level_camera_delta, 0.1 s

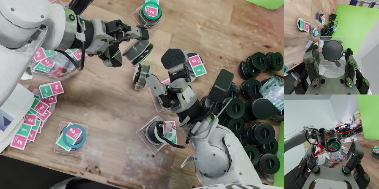R 208 602 255, -64 -32 70, 57 42 71, 109. L 155 620 292, 90 42 11, 39 -90 20, 78. Camera 861, 26 92 28, 96 -27 0

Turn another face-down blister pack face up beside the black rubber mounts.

R497499504500500500501 L500484507492498491459
